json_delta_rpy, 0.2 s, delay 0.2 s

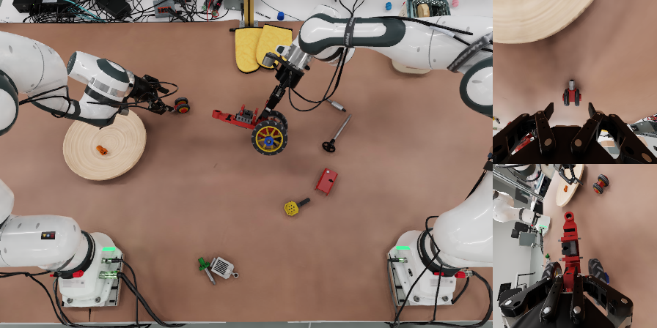R 434 -41 158, -57 50 -66, 68 -17 -71, 17. L 540 308 75, 16 -56 -81, 96 29 -1, 78. Camera -84 15 1045, 36 1 -93, -1 -100 -1

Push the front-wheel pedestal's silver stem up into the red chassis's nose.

{"right": {"grip": 0.00}, "left": {"position": {"x": 0.0, "y": -0.6, "z": -0.3}, "grip": 0.87}}
